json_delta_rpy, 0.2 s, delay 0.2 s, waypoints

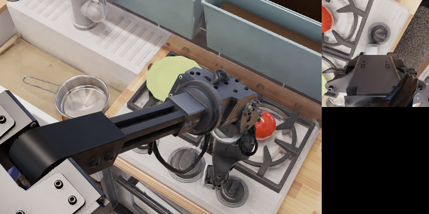R 238 -58 66, -3 0 -100, -92 -40 3, 41. Camera -11 -128 600, 45 29 -84, 54 -84 0

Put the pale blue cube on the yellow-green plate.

{"arm": {"position": {"x": 8.4, "y": 5.4, "z": -30.0}, "rotation": {"roll": 0.2, "pitch": -0.8, "yaw": -0.6}, "grip": 0.71}}
